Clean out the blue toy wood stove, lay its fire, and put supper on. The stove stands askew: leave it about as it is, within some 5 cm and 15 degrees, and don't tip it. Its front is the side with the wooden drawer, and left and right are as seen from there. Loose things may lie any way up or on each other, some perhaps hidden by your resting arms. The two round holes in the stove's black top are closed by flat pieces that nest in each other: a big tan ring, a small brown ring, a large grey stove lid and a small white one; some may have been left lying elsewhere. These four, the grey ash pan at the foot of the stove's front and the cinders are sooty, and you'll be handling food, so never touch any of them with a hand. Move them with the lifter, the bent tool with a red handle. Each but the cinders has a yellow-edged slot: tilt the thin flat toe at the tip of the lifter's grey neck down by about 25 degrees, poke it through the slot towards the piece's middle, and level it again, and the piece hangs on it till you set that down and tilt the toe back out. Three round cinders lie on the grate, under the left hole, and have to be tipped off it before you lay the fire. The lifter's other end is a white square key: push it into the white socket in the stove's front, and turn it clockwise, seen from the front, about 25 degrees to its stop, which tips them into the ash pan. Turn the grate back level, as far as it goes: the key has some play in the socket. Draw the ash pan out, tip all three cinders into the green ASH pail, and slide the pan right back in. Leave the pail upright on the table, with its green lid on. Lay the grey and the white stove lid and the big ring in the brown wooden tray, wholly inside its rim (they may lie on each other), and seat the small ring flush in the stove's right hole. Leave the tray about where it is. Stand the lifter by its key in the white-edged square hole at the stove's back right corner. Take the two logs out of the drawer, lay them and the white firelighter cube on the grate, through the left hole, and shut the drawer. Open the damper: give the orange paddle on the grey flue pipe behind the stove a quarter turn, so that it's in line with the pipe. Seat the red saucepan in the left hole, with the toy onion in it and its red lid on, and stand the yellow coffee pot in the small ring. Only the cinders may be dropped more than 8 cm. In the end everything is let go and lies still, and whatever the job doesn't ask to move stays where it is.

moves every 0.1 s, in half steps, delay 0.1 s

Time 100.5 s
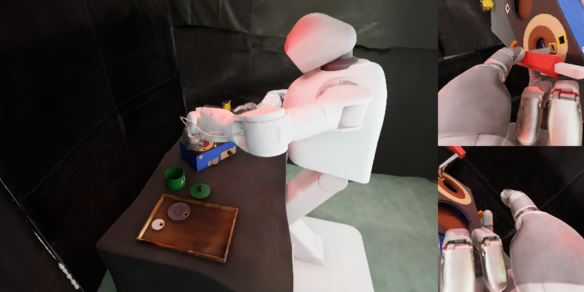C535 R520649529418477448529404496029e647641566 L482653483540557572430569484014e532586387

L497504503
L499506502
L501506502
L501508498508500500490
